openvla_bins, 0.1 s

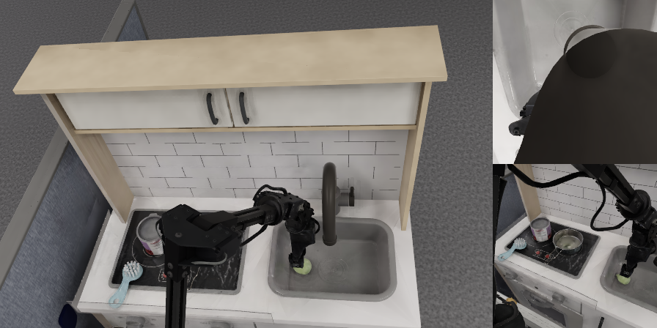R 104 172 984, 15 64 75, -13 77 -63, 51. Camera 886, -15 -64 -76

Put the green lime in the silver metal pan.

128 128 129 128 128 129 254
